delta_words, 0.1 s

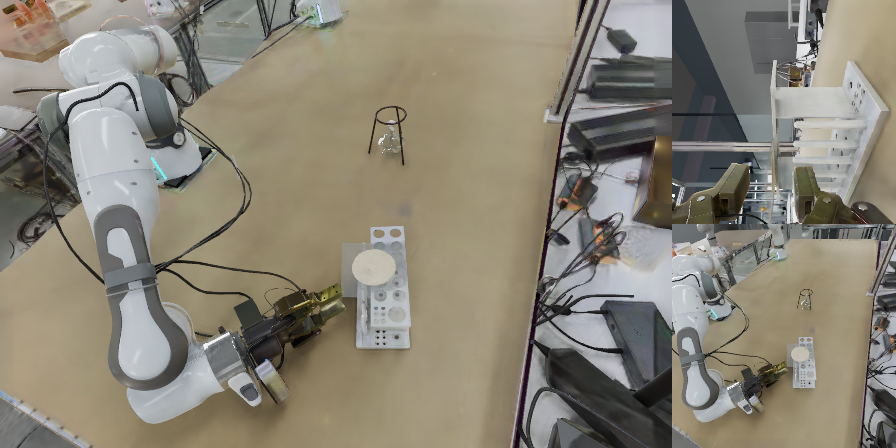R -74 628 365, 88 1 48, -1 100 0, 37. Camera 724, -9 75 65, 99 12 0

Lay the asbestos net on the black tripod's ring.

R right 16 up 1 away 8 tipaway 0 close 1
